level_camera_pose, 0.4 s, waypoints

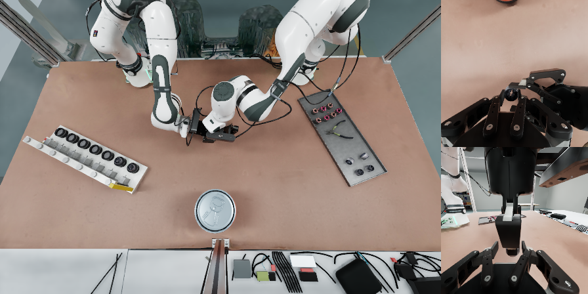R -1 807 364, 97 22 -14, -14 -1 -99, 61. L 4 807 357, 0 100 1, -99 0 16, 36. Camera 943, -2 94 33, 100 2 0
R500702341597522486486499401061 L501702339500600501401500516036

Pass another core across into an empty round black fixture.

R500700339596523484484500401061 L501701340500600501401500516000
